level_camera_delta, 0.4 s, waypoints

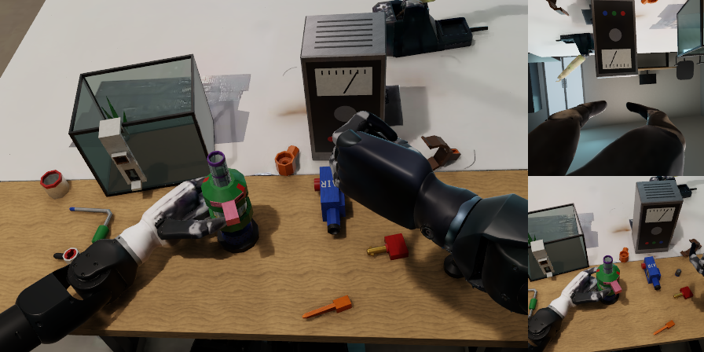R 47 448 417, -3 36 93, -100 -6 -1, 22, tips -19 77 180, -21 126 189, -26 87 129, -44 91 126, -64 96 121. L -145 625 476, 94 -24 -23, 23 -1 97, 49, tips 10 88 159, 9 164 163, 19 114 109, 37 109 105, 54 114 103. Camera 710, -11 76 64, 99 14 0

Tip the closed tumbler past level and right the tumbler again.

R501502500500500500505t500500500i500499500 L501483499501501501451t500500500i500500500r500500500
